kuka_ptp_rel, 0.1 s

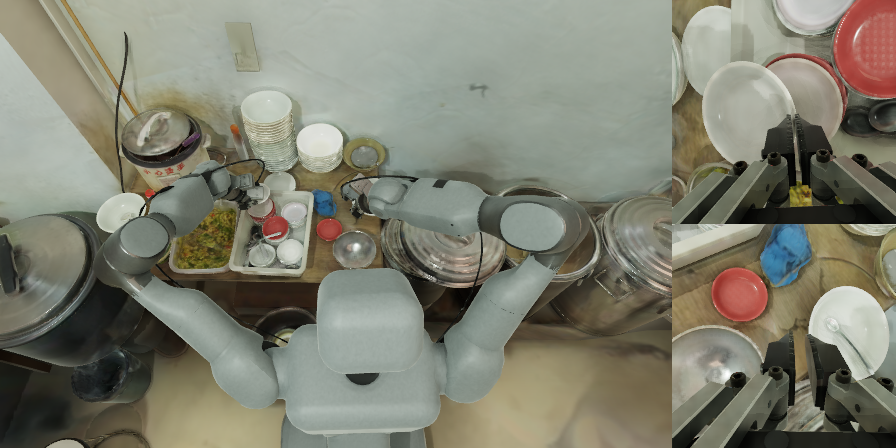R joints 89 72 -113 111 131 -30 9, 516 -23 222, 50 18 -85, 74 -60 32, 12. L joints -76 -49 131 -86 -57 5 40, 603 318 132, 37 -16 -91, -93 -7 -37, 2. Camera -144 43 1189, 52 0 -85, -3 -100 -1

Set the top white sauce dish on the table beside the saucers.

R: GRIP(11.3)
L: PTP_REL {A1 2.24, A2 -1.78, A3 -0.95, A4 3.94, A5 -1.75, A6 0.60, A7 2.03}
L: GRIP(0.0)
